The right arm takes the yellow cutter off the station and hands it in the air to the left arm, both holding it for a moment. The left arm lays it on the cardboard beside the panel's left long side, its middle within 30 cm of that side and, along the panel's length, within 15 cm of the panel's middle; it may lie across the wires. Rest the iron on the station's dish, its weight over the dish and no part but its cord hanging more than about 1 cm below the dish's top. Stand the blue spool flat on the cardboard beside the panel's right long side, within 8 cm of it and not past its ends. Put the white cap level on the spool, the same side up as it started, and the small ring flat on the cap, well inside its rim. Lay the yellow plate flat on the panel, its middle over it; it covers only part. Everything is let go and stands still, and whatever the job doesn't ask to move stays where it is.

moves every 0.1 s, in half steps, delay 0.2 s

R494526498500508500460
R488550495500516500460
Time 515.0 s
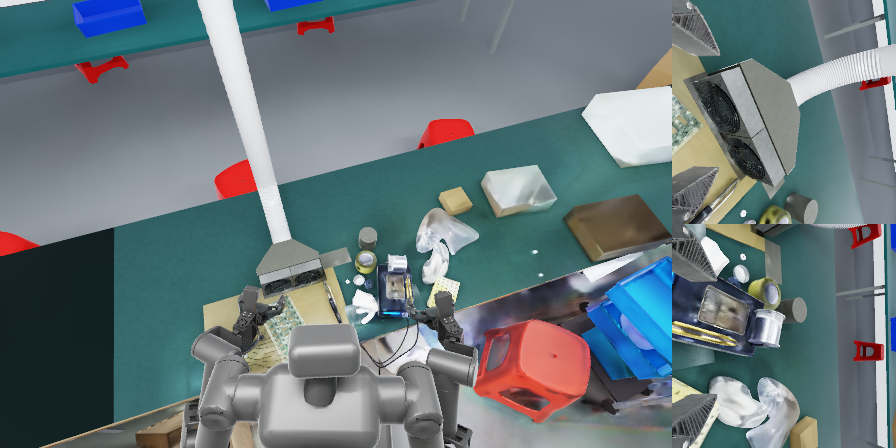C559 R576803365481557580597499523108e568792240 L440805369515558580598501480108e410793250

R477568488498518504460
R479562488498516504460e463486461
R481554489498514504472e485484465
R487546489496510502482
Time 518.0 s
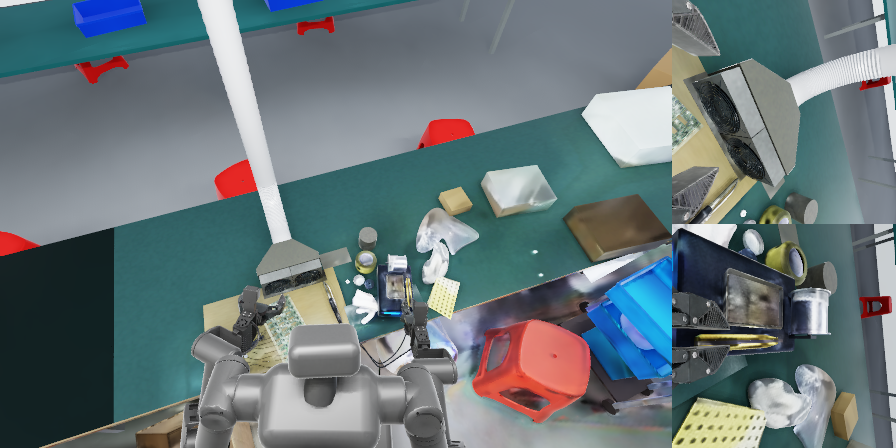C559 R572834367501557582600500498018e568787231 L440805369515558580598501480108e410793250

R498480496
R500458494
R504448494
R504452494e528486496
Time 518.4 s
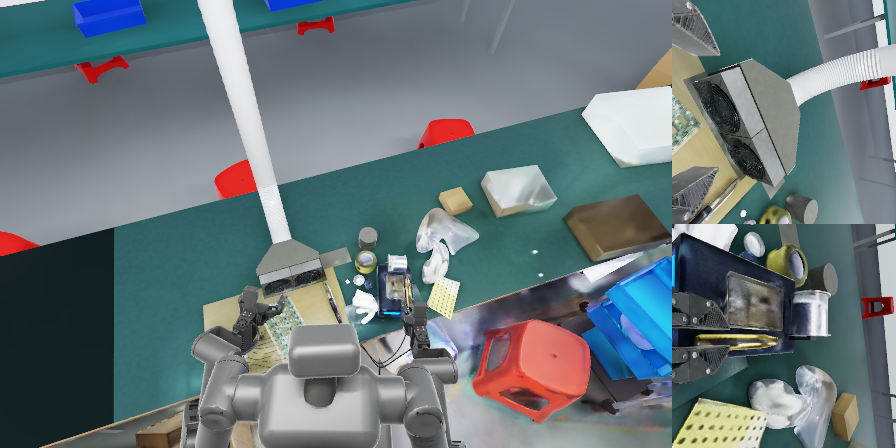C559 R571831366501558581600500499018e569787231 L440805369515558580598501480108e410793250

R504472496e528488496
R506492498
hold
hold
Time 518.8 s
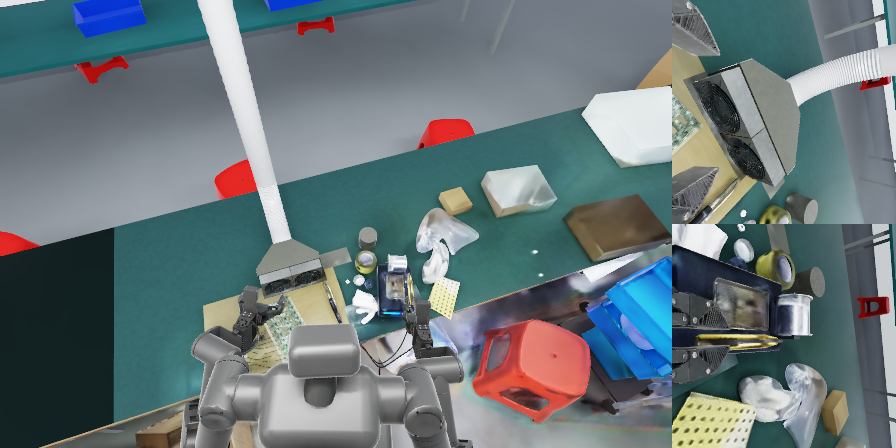C559 R571824365501557582600500498018e572785230 L440805369515558580598501480108e410793250

hold
R481498491500492498490 L504502500500508500460
R461494483500482500490 L506504502498518502460
R440492477500474500490 L506506502498524504460
R434492475500472500490 L506504504500526504460e407452513
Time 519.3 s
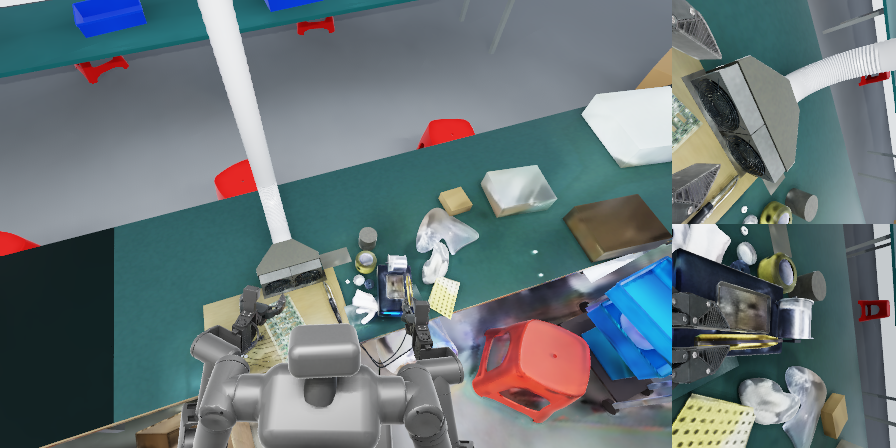C559 R569824364498557582600500503018e573784229 L441806369519558579597501476096e407792250

R444494478500478500490 L504506500498522504475e415452510
R445494482500478498490e538476499 L500510500496522506485
R433494485500472500490e544478507 L508506503498528502494
R441494487500476500490 L504504504500522502500
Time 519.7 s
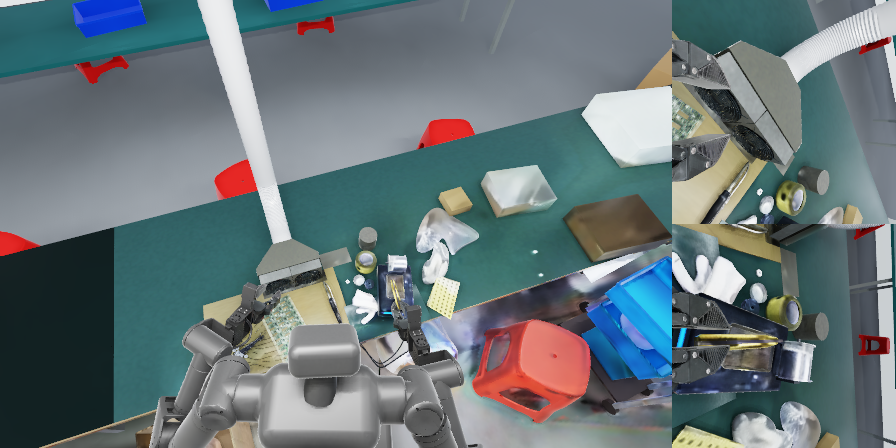C559 R557822360484557580598500520018e579778226 L443806369531560574591502459050e392784253

R442496492500476500490 L502510500498522504500
R430494495500472500490 L510508501498526504500
R442494500500478500490 L504508500498522504500
R440494503500476500490 L506506500498522504500e460458525
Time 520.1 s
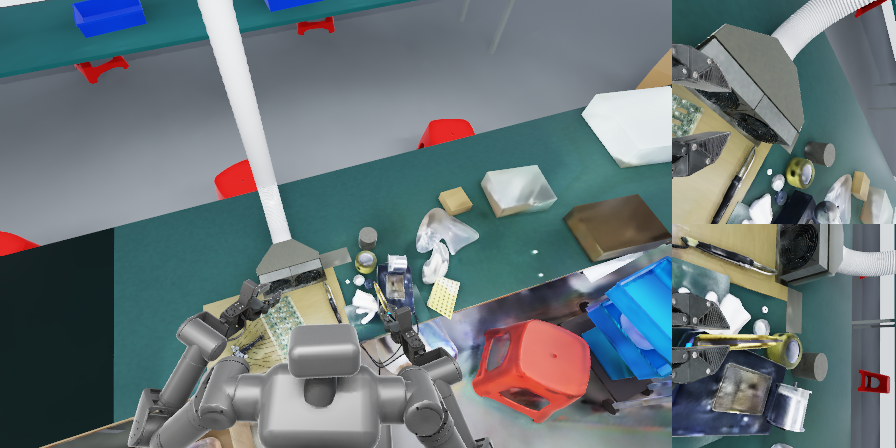C559 R544822357469558576593500538018e587776229 L445807369544561566582503443046e382776257

R431496507502472500490 L508508503498526504500
R443496510502476500490 L508508501498524502500
R441496512500476500490 L506506502498522504500
R433498513500474500490 L508506503498526504500
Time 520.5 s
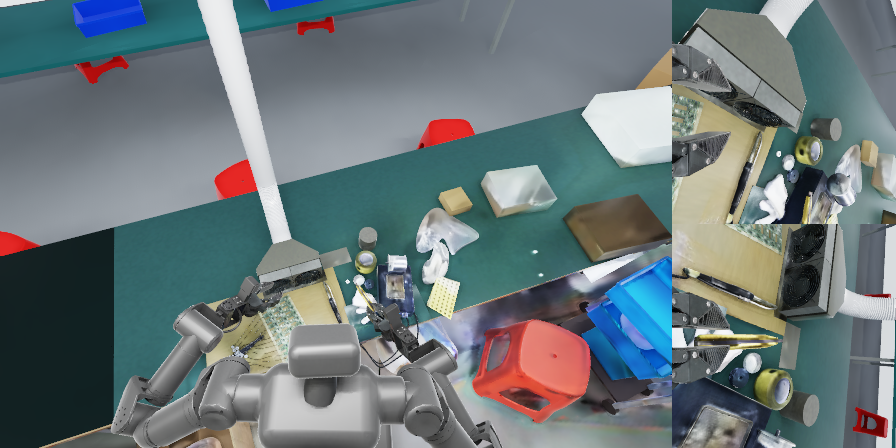C559 R531821358456558569584500554018e592777237 L447808370553563557571503429046e374768262

R441496514502478500490 L506504504500522502500
R441496514502476500490 L504506502500522502500
R433498515502472500490 L508506501498528504500
R443496516502476498490 L506506504498522504500
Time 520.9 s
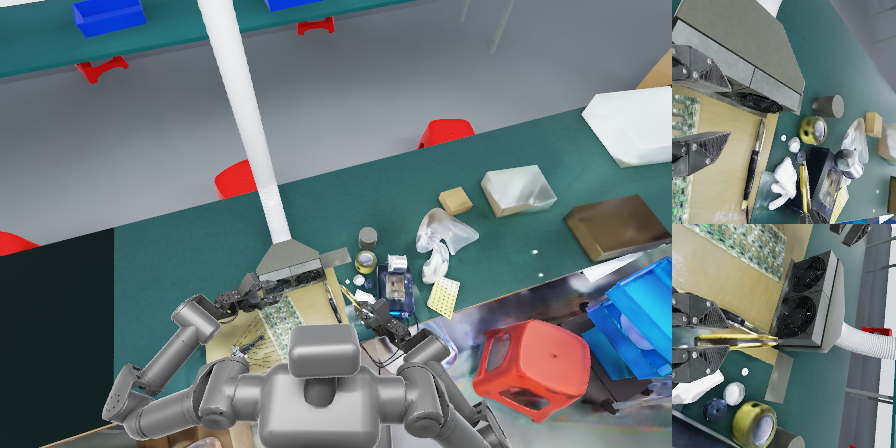C559 R519821359445558560574501567018e595780248 L448809370561564546558504418046e369761268

R441496514502478498490 L506504504500522504500
R433496515502474500490 L508504503498528502500
R441496514502476500490 L506504504498522502500
R443496516502476498490 L506504506500522504500
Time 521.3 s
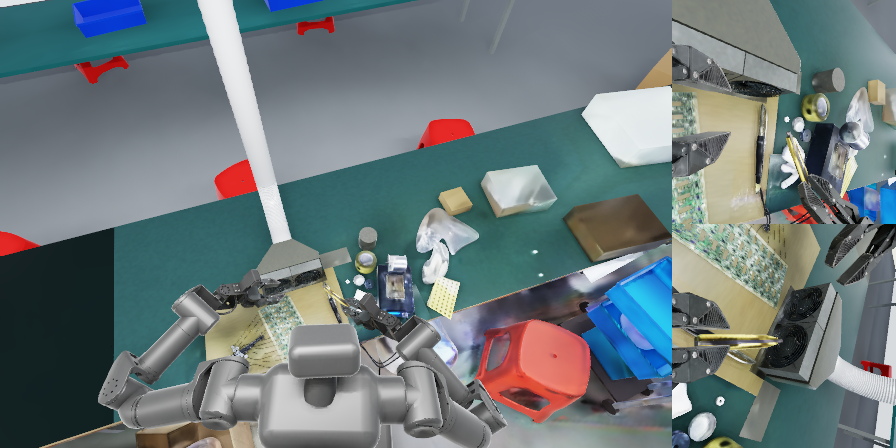C559 R506821361435558549560501580018e596783261 L450810370568566533541503409046e367757275

R433498513500474500490 L510504503500528504500
R441494516502478500490 L506502506500522502500
R445496516502478500490 L508502507500520500500
R445496514502478500490 L510502505498522502500
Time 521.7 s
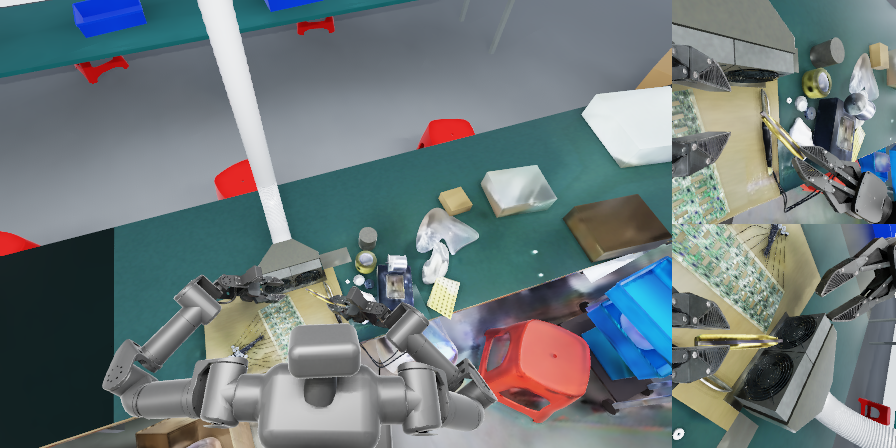C559 R493821363427558536545501589018e594785275 L452811370571568520524503403046e368757282

R453494514502482500490 L510502505498518502500
R463494509502486500490 L508498507500514500500
R471496508502490500490 L506500502500516500500
R473498506502492500490 L506502502500518502500
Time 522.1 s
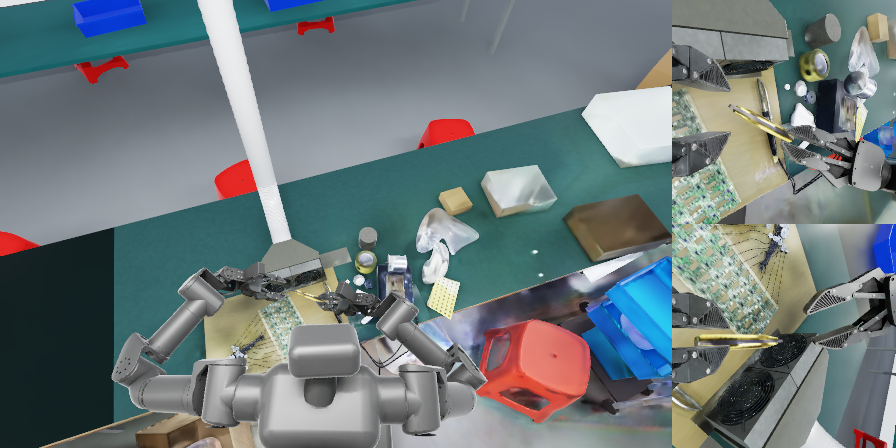C559 R483821365422558526532501595018e590786286 L453812370572569509510502401046e370760288

R477498506502492500490 L508502503500516502500
R482498505500492500490 L508500505500512500500
R485498507 L506500502500510500500
R492498505
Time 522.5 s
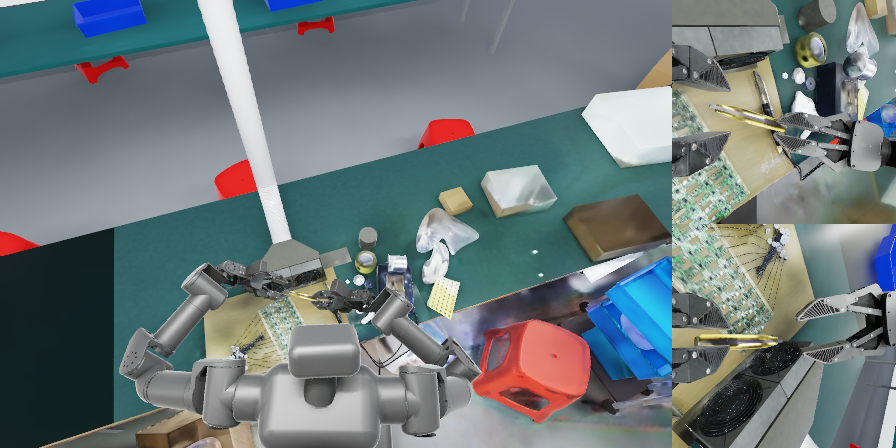C559 R478821365421558521526500597018e588786290 L454813370572570500499502400046e372762292

L506502502498516500500
L510504501498528502500
L510502507500520502500
L508500507500514502500
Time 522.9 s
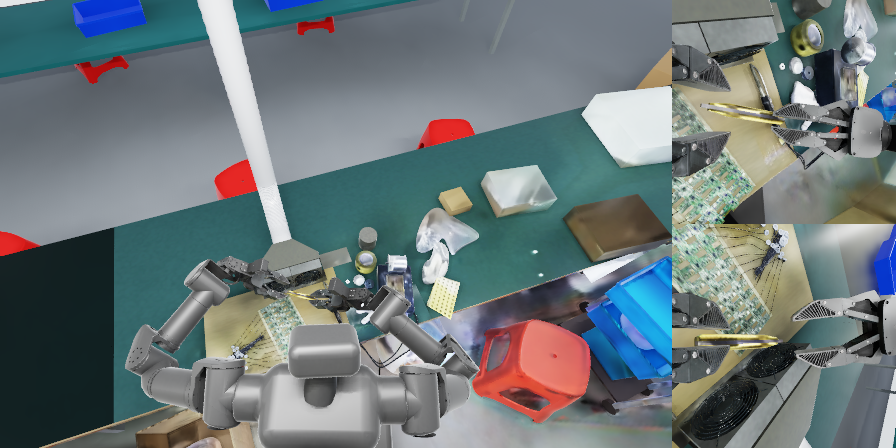C559 R477821366421557520525500597018e587786292 L455813370571570492488501401046e375764296

L506502502498516502500
L506500502500510500500
hold
hold
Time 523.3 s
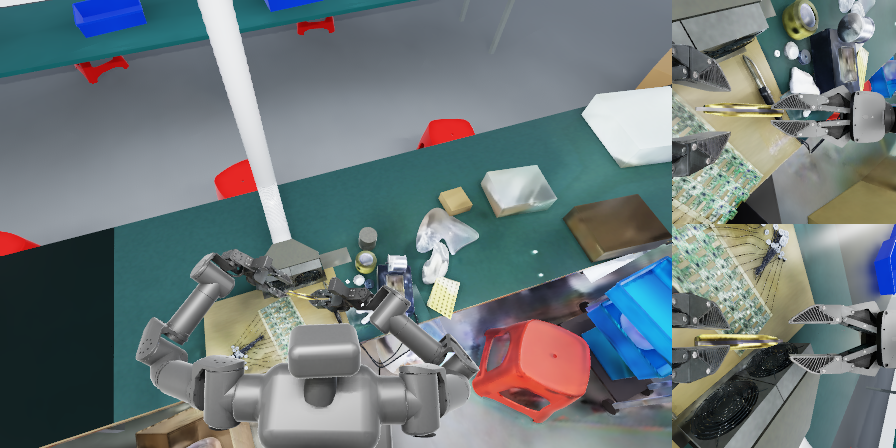C559 R477821366421558520525500597018e587786292 L456814371568571483476500403046e379766302

hold
L512512499
L522522496
L527524494
L518516495
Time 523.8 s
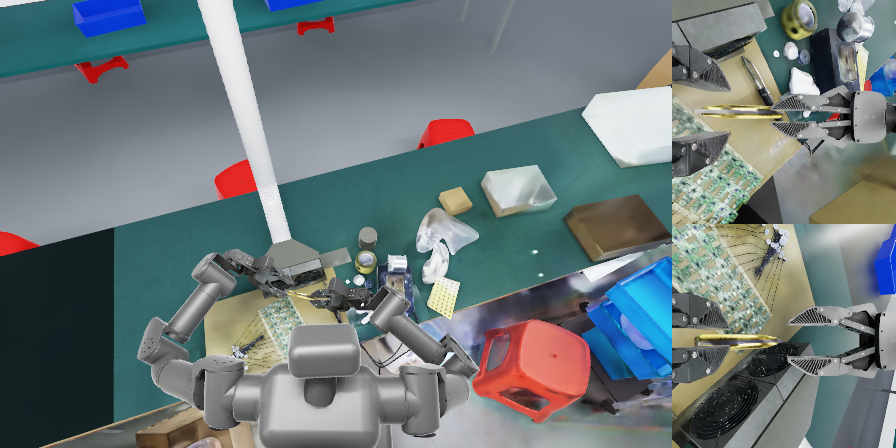C559 R477821366421558520525500597018e587786292 L458815371568571483476501403046e379767302

L514514495
L510516497
L510514497
L508512499
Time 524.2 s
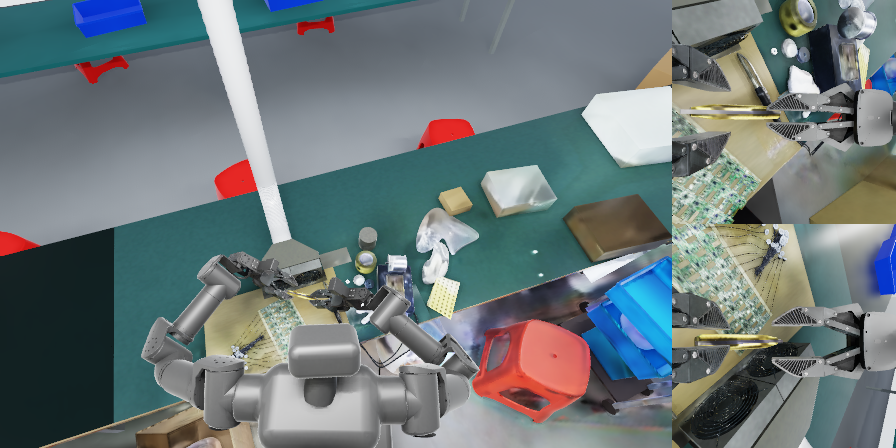C559 R477821366421558520525500597018e586786292 L461818370568571483476500403046e381768303

L508512497
L508512497
L510512497
L506508498
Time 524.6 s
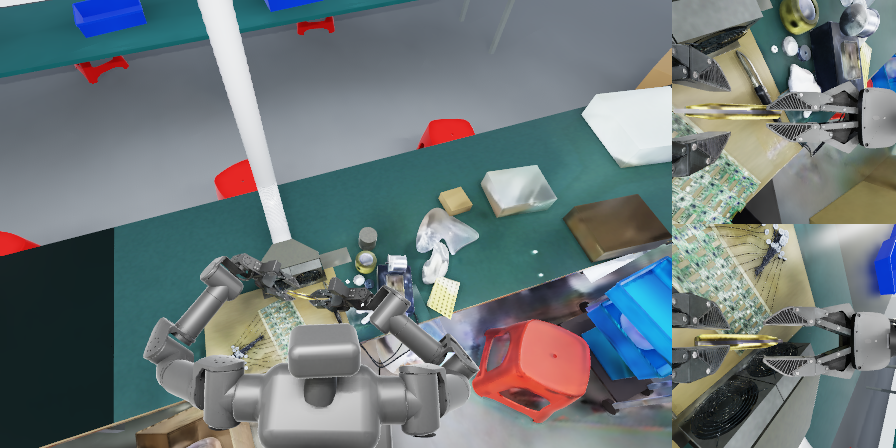C559 R477821366421558520525500597018e586786292 L462820370568571483476500403046e382770303

L504504498500500500462
L502502500500500500462
L502502500500500498473
L502502500500500498491
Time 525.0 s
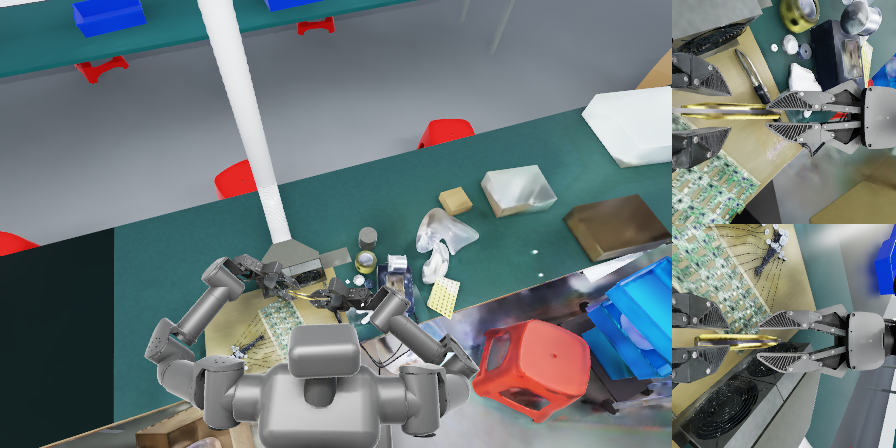C559 R477821366421558520525500597018e586786292 L463822369568571483476500403027e382770303

L502500500500500500492
L502500500500500500492
L502500500500500500492
hold
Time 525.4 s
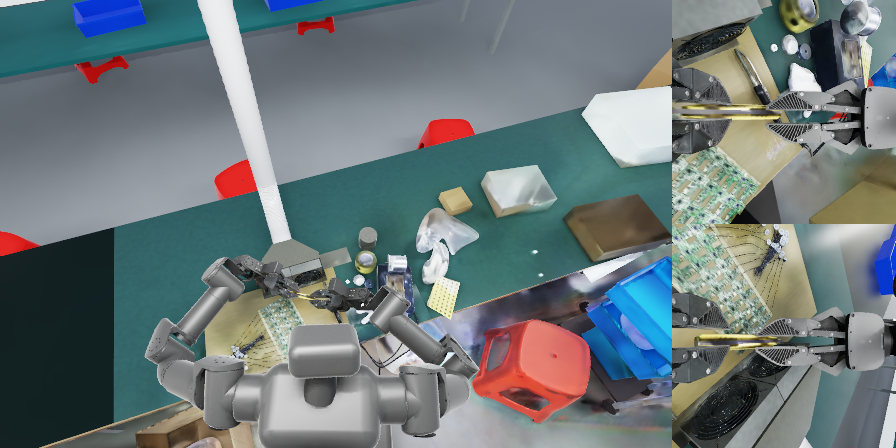C559 R477821366421558520525500597018e586786292 L463822369568571483476500403017e382770303

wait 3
R500498500500498500528
R500498500500498500528
R500500500500500500522
R500504498500500500508
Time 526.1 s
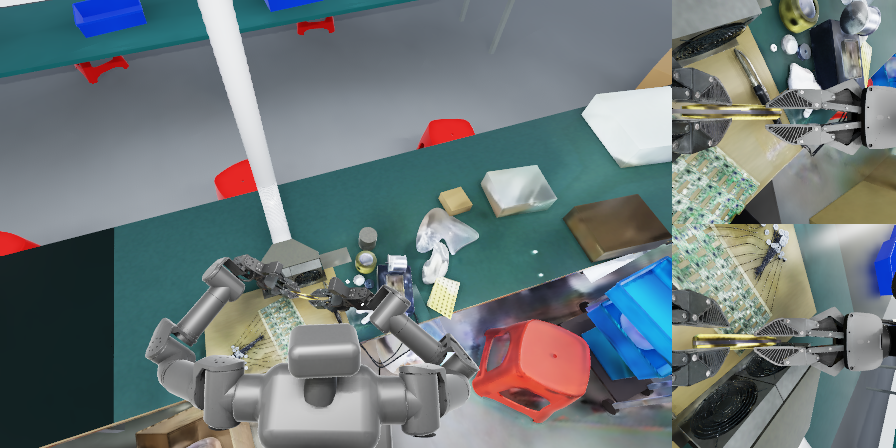C559 R477820366421557520524500597030e587786292 L464822369569571483476500403017e383770303

R500504496
hold
hold
hold
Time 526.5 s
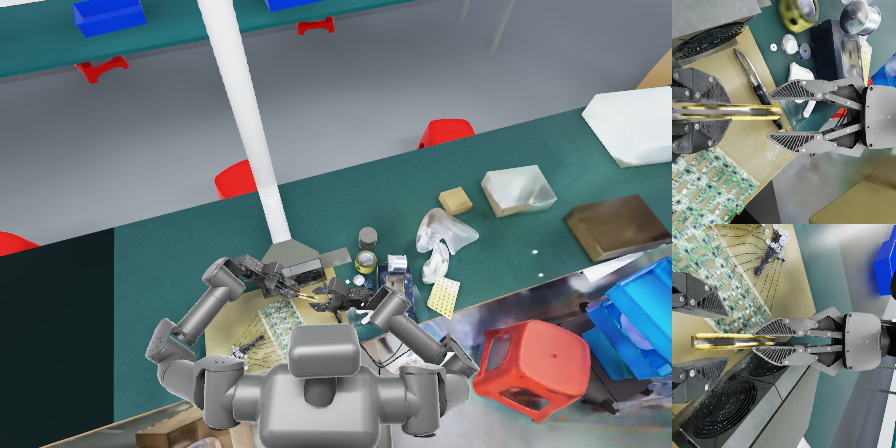C559 R477820366421557520524500597044e587786292 L464822369569571483476500403017e382770303

R529500494 L474500504
R555500488500502500500 L451502508
R573504495498512498540 L434512499498492502490
R572506499494520498540 L433516485498488500490
R572506501494522498540 L433520479498486500490
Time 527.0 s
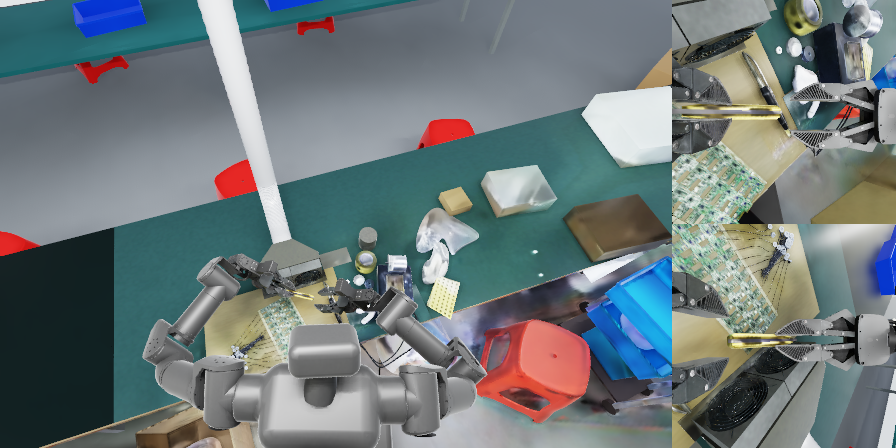C559 R484821365421558521526500597049e591784288 L458822371569571484477501403017e380769301

R570506503494522498535 L436522473498484502490
R568508505494524498524 L436526465500484502490
R566506505494526498514 L439526461500484502490
R566508503492526497505 L439528461498482502490
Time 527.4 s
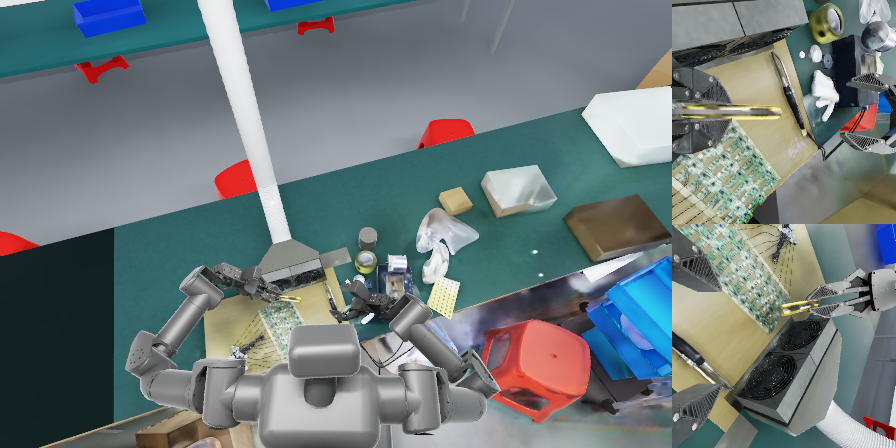C559 R498822366426560531541503591098e597782279 L445825367571570492488501401017e373763292

R568508505492526497500 L439526461498482500490
R566506507494524496500 L439528459498484502490
R566506507494524498500 L437530459496484502490
R566504507494526498500e485512459 L437528459496482502490
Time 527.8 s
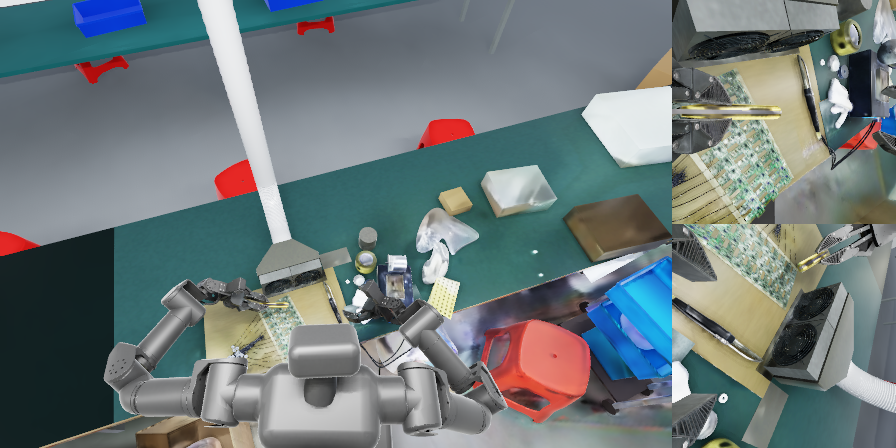C559 R512824367434564541557506582108e599781271 L433829361571570502501501400017e366753283

R566506505494526498500e481514462 L435530461498482502490
R564504507494526498500 L435530457498484502490
R568506507494526498500 L435532455496482502490
R564504507494524498500 L437532455496484504490
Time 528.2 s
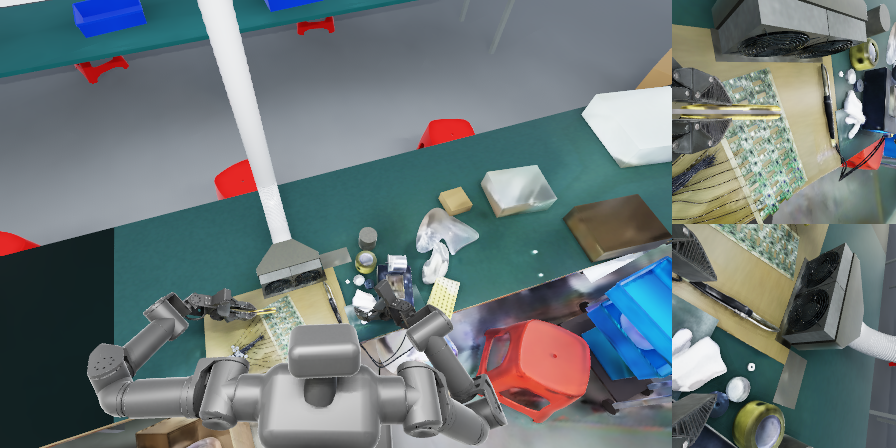C559 R526826368444567549571508570108e597783264 L421833355571570512515502401017e362740280

R566506505494524498500 L435534453496484504490
R566504507494526498500 L435530455496484502490
R566504507494526498500 L435530457496484502490
R564502509496526498500 L437530461498482502490
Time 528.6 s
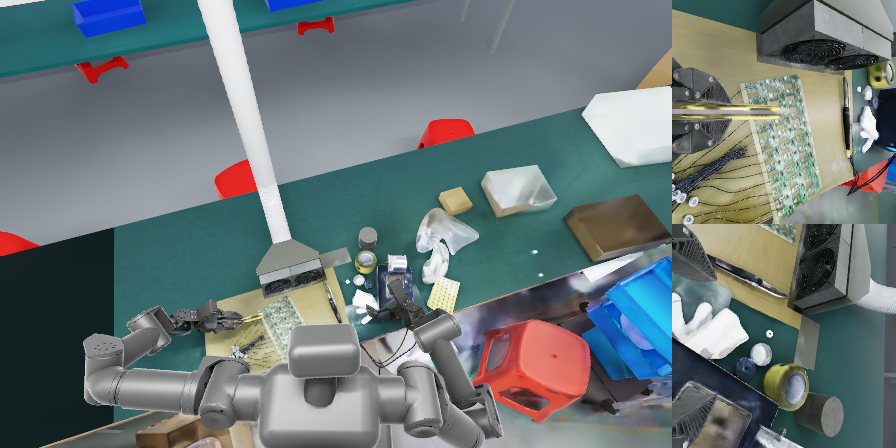C559 R540827369455571555583509556108e594784259 L409838348568570521528501404017e361729283

R568504507494526498500 L437530459498482502490
R564504507494524500500 L439528459496484500490
R569502511496526498500 L456532471498488500490
R571504509494528498500 L472538478498492500490
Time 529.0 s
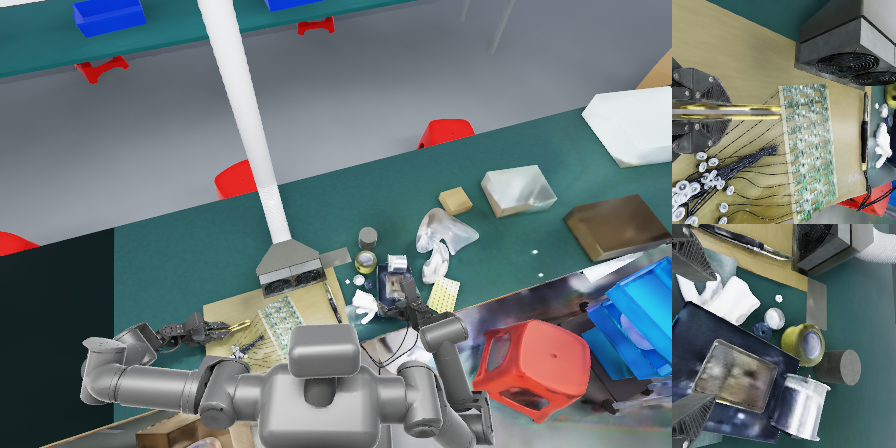C559 R553829370467574558591510539108e589788258 L396843341565570529540501408017e361729283

R562504509494526498500 L483534485498494500490
R563504513496526498500e487510515 L490524493
R567508511496526498500e491508517 L496516496
R568510509494524498500 L498512500
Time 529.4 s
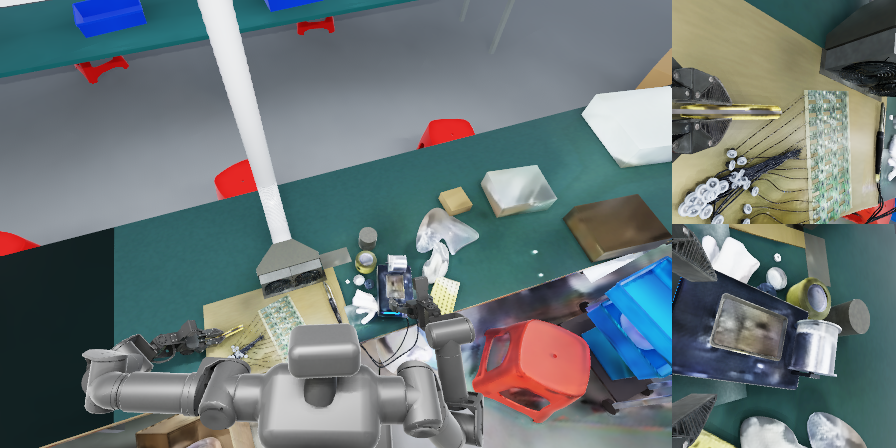C559 R567831371480578560597509521108e584791260 L391850338563571532545500411017e361734279

R562510509494524498500 L500508500500502500527
R567512511496528498500 L500502498500502500527
R559512511496526498500 L500500498500500500522
R560516509494524498500e494504522 L500502496500500500508
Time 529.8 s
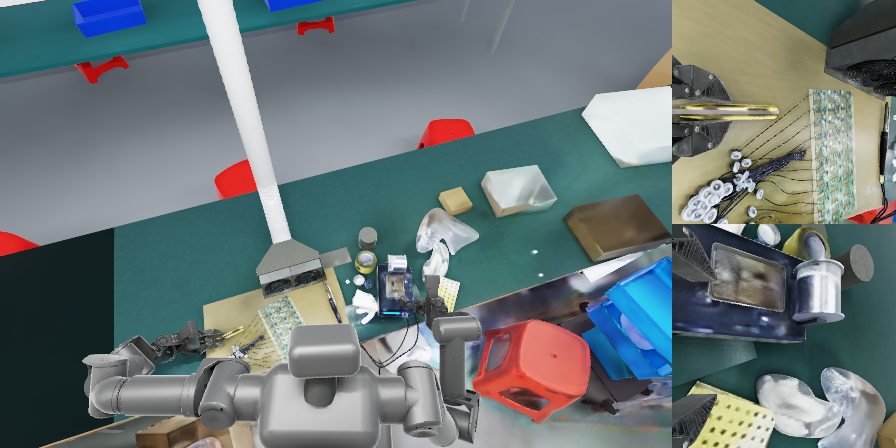C559 R580834373493581559600507503108e581793264 L390852338563571532545500411028e361737277

R566520509494526498500
R560520507496524500500
R556522508496524500500 L496486496
R566524509494528498500 L492472495
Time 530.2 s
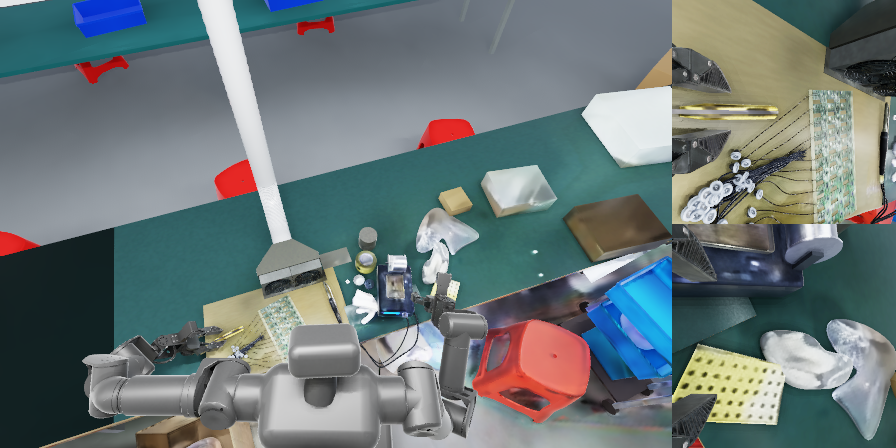C559 R593838374505583556599504484108e578794268 L390852338563571532545500411042e361737277

R553518510496524500500e502498526 L492472495
R542514507496518500500e511494517 L489460489
R544514503496516498500 L483444487
R528508506498512498500 L483456487
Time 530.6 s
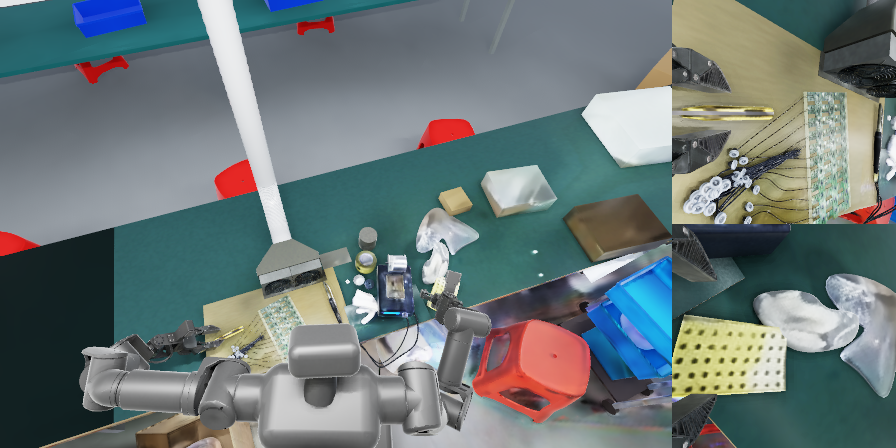C559 R605843375516585550594502467108e576795273 L389846337563570533546501411042e361731281

R512502505 L487466483
R502498504e521492494 L487466487
Re529488488 L485470491
R506504496 L488476493
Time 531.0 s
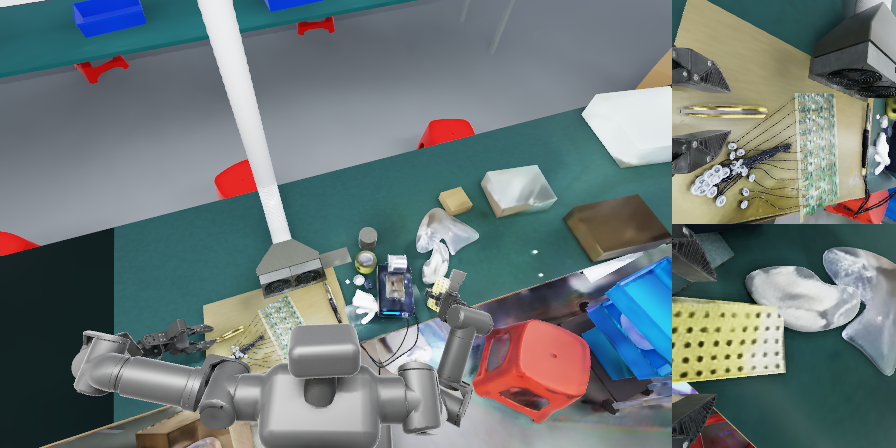C559 R609844376520585548592501461108e577795275 L386837335563570532545500411042e362721287

R500504498 L492480497
L494482500
Re529486486 L494484498
Re535482485 L494488498
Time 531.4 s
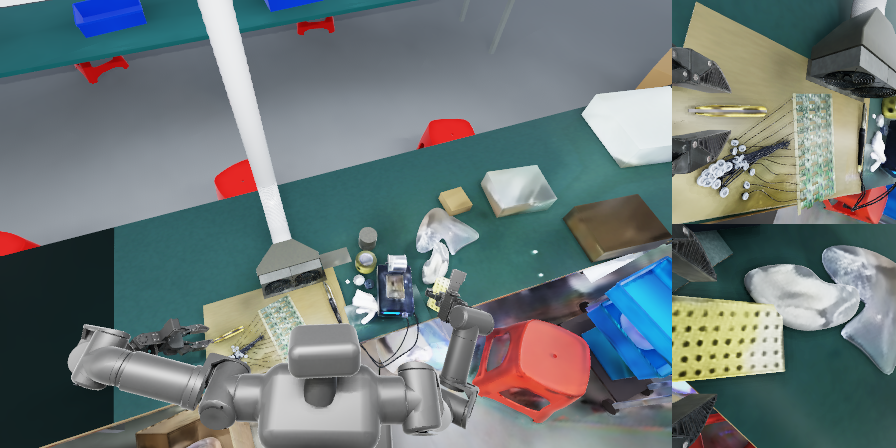C559 R610845375520586548592500461108e580793274 L384832334563571532545500411042e363717289

R507506492 L496488500
R496502498 L496488500
L496488500
Re535480485 L498492500
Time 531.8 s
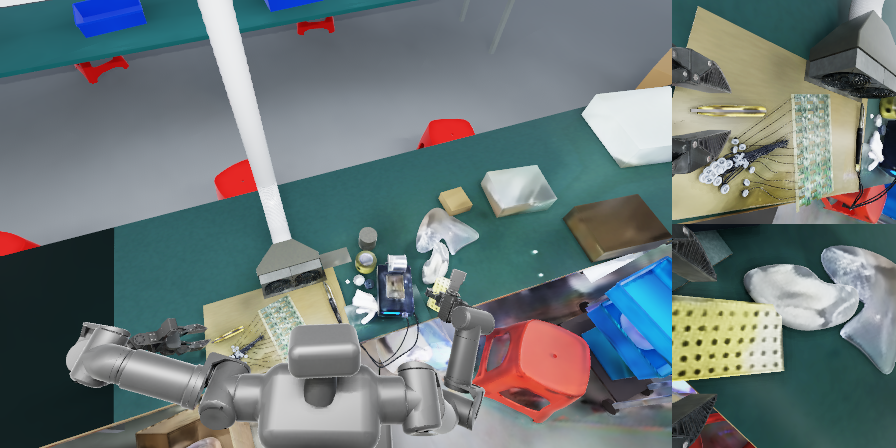C559 R610844375520585548592500461108e584792272 L383830333563571532545500411042e363715290

Re533482486 L500496500
R507506492
hold
hold
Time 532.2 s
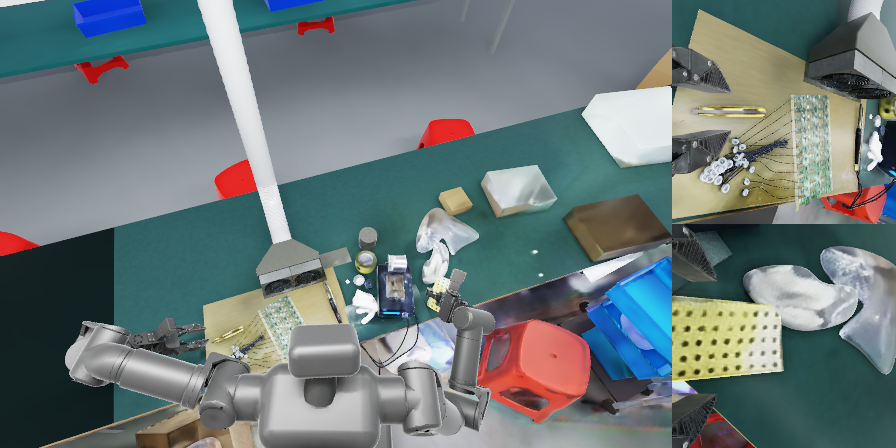C559 R610844375520585548592500461108e587790271 L382829333563571532545500411042e363714291

hold
hold
hold
hold
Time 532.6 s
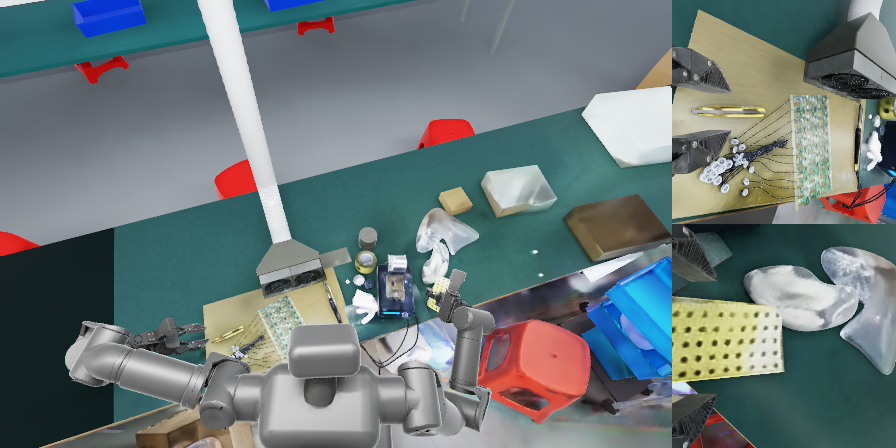C559 R610844376520585548592500461108e587790271 L382828333563571532545500411042e363714291

hold
hold
R507516517498500498500
R512534533496500494500
R513544545497500492500
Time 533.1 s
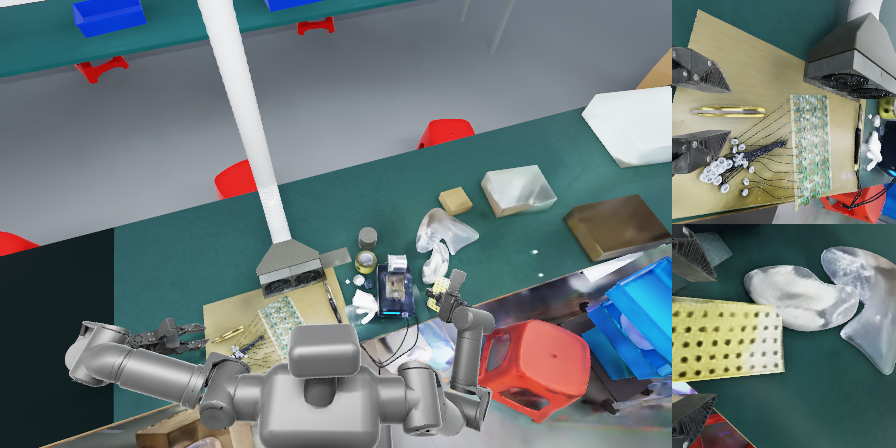C559 R610845376520586548592500461108e587789271 L382828333563571532545500411042e363714291

R511550545498500494500
R506542529
R499532512
R502520504
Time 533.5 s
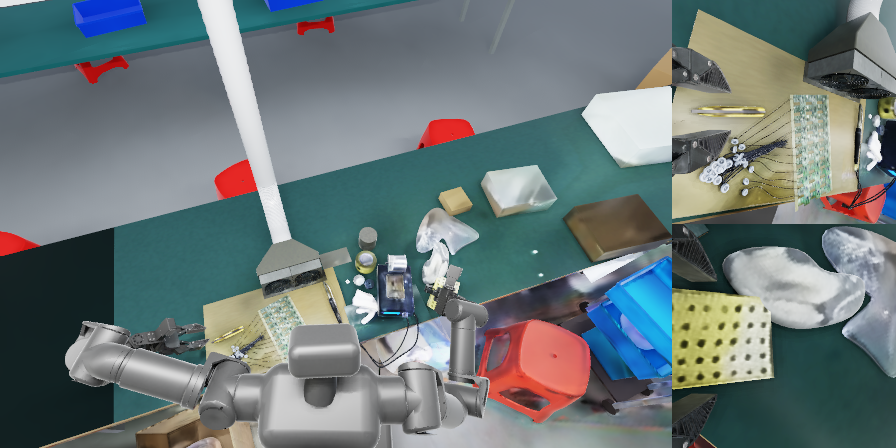C559 R613854383525585546592495460108e588788277 L382828333563571532545500411042e363714291

R502510500500498502500
R502504502503500508500
R502506502505500512500
R502500496504500506489
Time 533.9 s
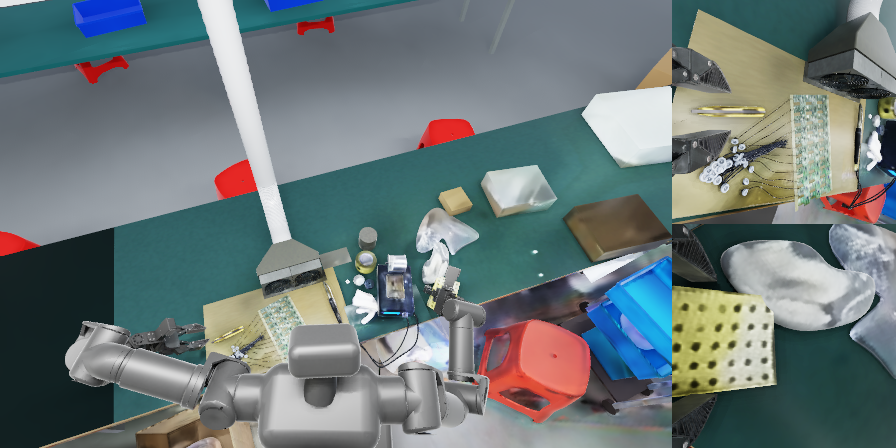C559 R613858384523586546592497461108e589788278 L382828333563571532545500411042e363714291

R503490492502502500489
R498492498500500500486
R498498500500500500490
R500498502500500500491
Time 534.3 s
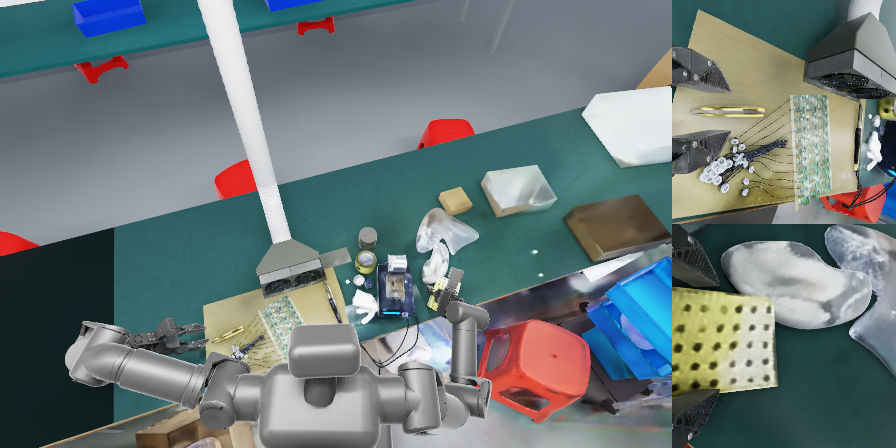C559 R613858383520586548592501461101e590788276 L382828333563571532545500411042e363714291

R500498502500500500491
hold
R512490497
R527482490
R533458488
R527438488
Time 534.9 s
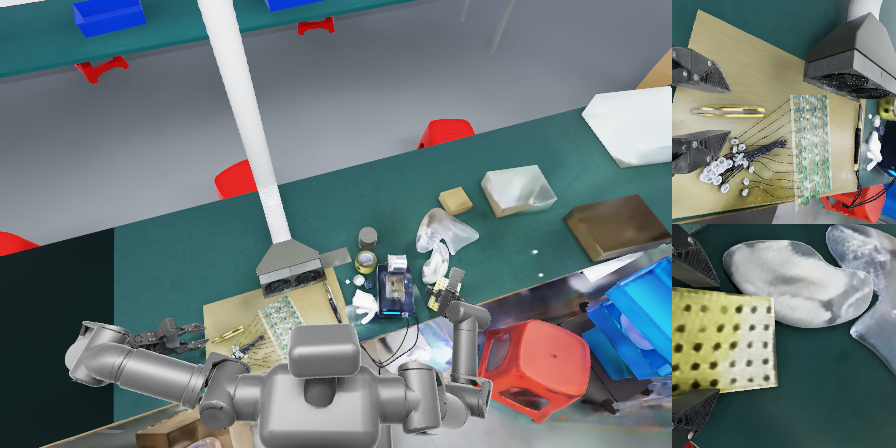C559 R614857383520586548592501461101e590787276 L382828333563571532545500411042e363714291

R518436497
R512444501
R504468502
R504486504e508494497
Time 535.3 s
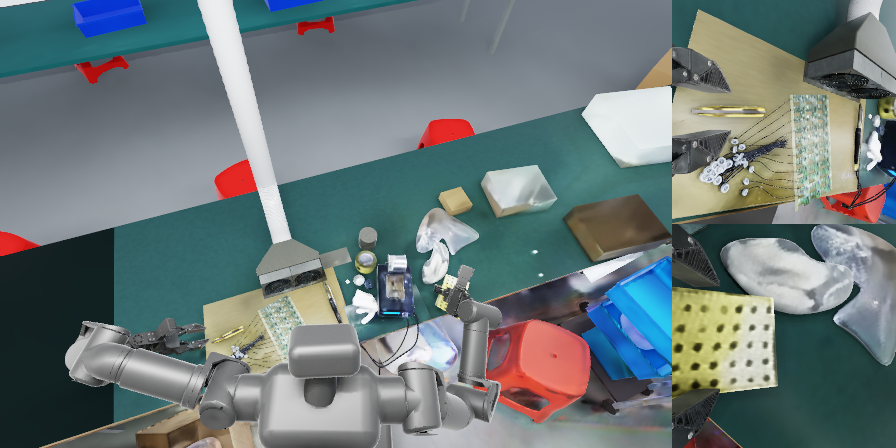C559 R618847380520586547592500461101e593785275 L382828333563571532545500411042e363714291

hold
hold
hold
hold
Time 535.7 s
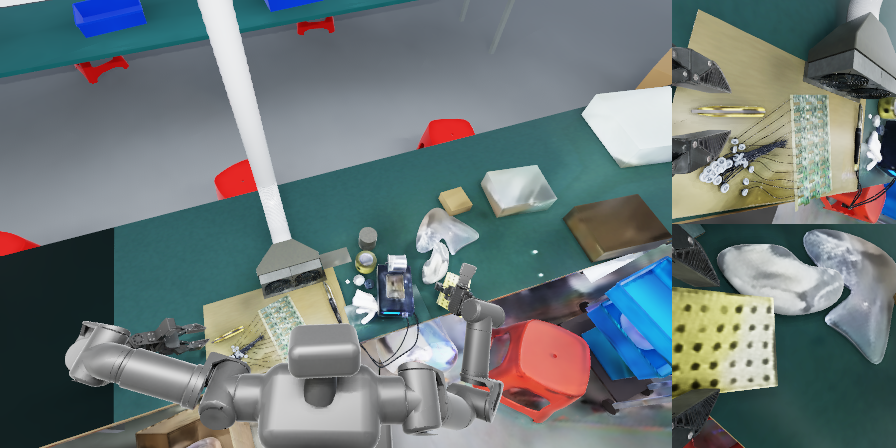C559 R619844381520586548592501461101e594785275 L382828333563571532545500411043e363714291

hold
R474494494500496500490
R449486490500492500490
R431480489500488502490
R431478487500488500490e497502482
R433478489502488500490e504498480
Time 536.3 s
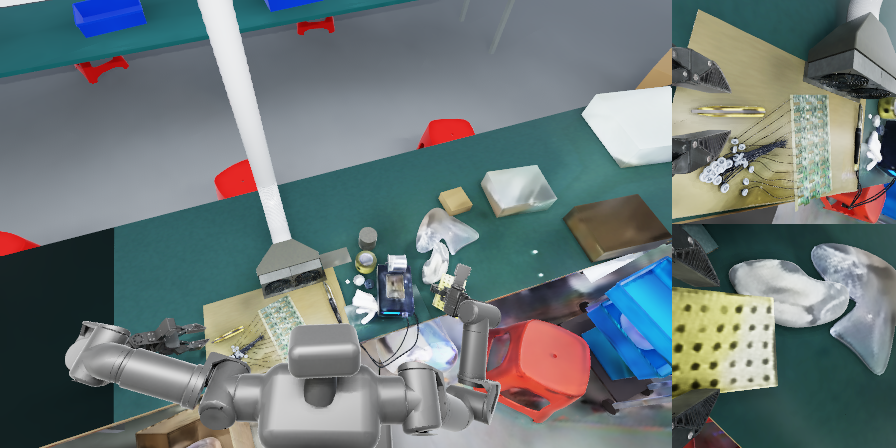C559 R612842379518586548593500464101e593786274 L382828333563571532545500411043e363714291

R459490489500492500490
R457488491500494500490
R439482487500490500490e507496490
R427478488500488500490e513490489
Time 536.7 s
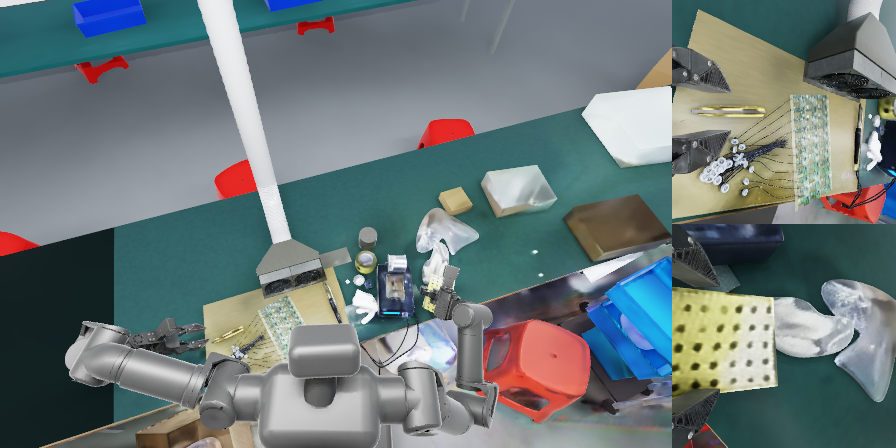C559 R601839377515586549595500470101e592786271 L382828333563571532545500411043e363714291

R457488489498492498490
R453488490500490500490
R441482487500490500490
R425482486500488502490e510492499
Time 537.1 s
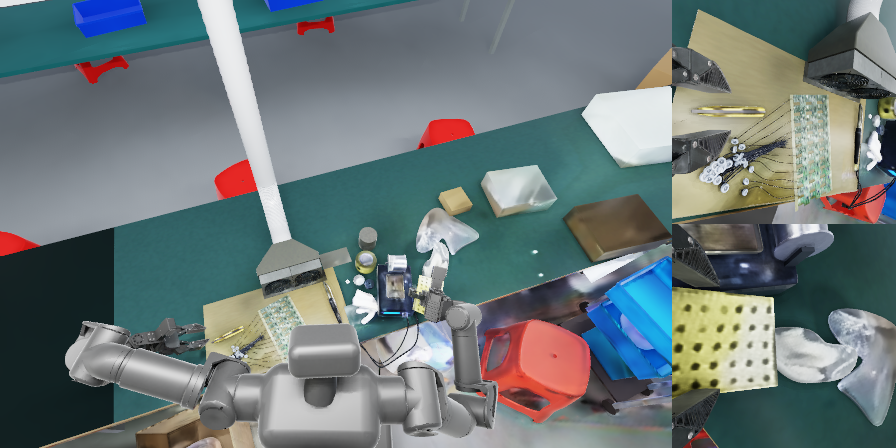C559 R590835375512586550597500476101e593786270 L382828333563571532545500411043e363714291

R450488492500492502490e520484498
R457490489498490498490
R439488487498490498490
R425484488500488500490
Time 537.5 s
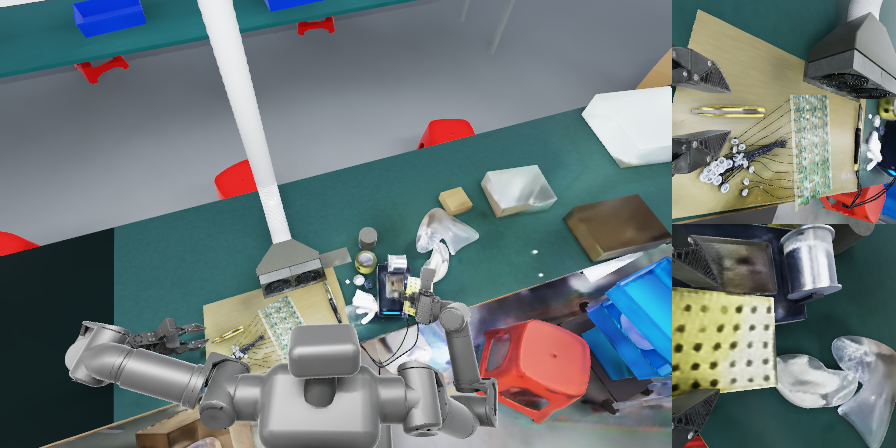C559 R579832372508586550598501482101e594785269 L382828333563571532545500411043e363714291

R446488494502490502490e506496504
R448490494502492502490e510494505
R441494487500490498490
R423494486500486500490
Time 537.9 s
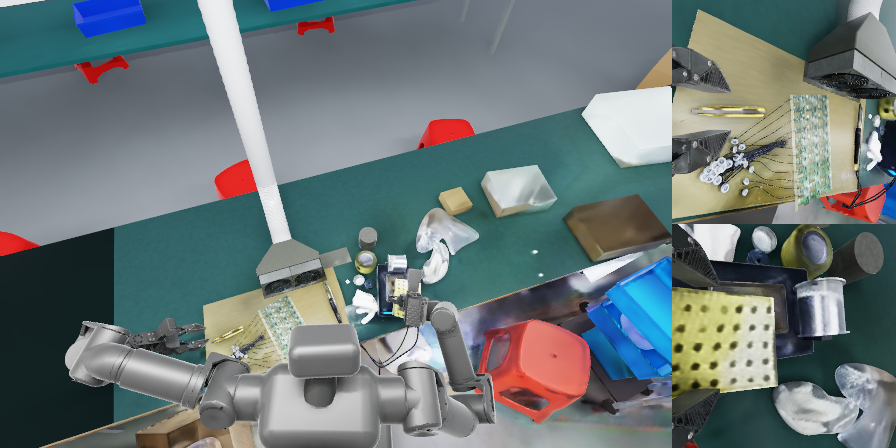C559 R567830370505586550599500489101e593786270 L382828333563571532545500411043e363714291

R446492494500490502490
R448494494500492502490
R438496491500490500490e501498516
R419496486500488502490e501498518
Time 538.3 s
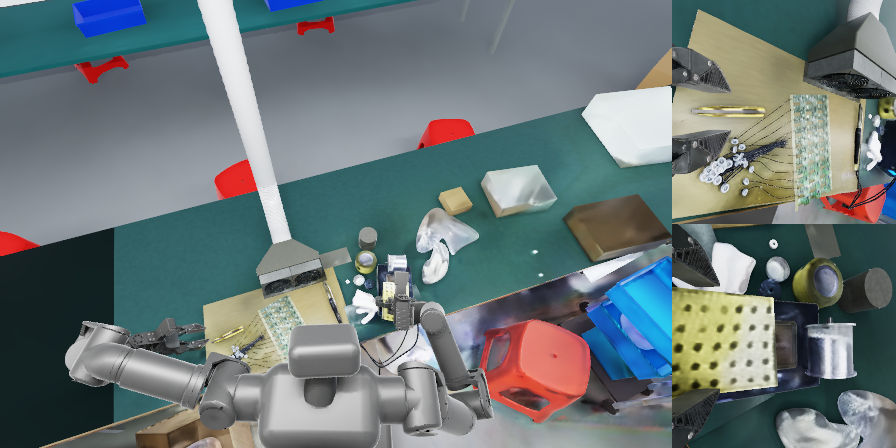C559 R556830368503587550600500495101e591787272 L382828333563571532545500411043e363714291

R451496490500492500490
R447496490500490500490
R436496491502490500490
R421496488500488502490e488504525
